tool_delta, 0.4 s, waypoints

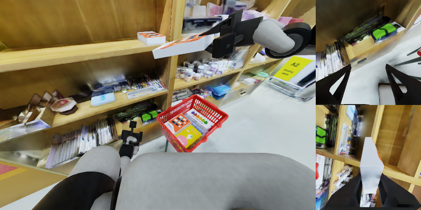R 151 75 377, -68 28 68, -29 -95 10, 33. L -185 633 335, -12 64 76, 98 20 -1, 89. Base. Camera 138, 0 72 70, 100 0 0

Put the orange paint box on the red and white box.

R502568520483486517492 L500500500500500500500 B500500500
